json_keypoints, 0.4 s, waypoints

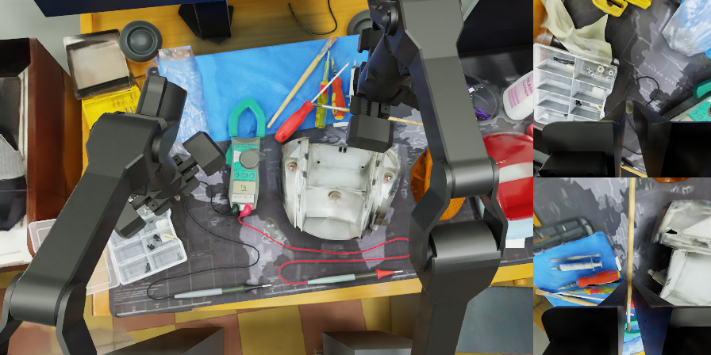R 444 -159 103, 0 8 -100, -98 20 2, 3. L 318 141 63, -1 -1 -100, 61 -79 0, 6. Camera 152 1 752, 27 -1 -96, -3 -100 0
{"right": {"points": [444.1, -169.1, 223.0, 455.4, -161.5, 103.2, 432.5, -156.9, 103.6]}, "left": {"points": [319.3, 142.4, 183.3, 326.0, 131.3, 63.3, 310.3, 151.6, 63.3]}}

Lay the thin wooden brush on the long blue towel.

{"right": {"points": [444.2, -169.1, 223.0, 453.8, -161.0, 103.2, 434.2, -157.1, 103.6]}, "left": {"points": [239.8, 162.1, 170.5, 242.4, 151.9, 50.5, 234.5, 171.2, 50.5]}}
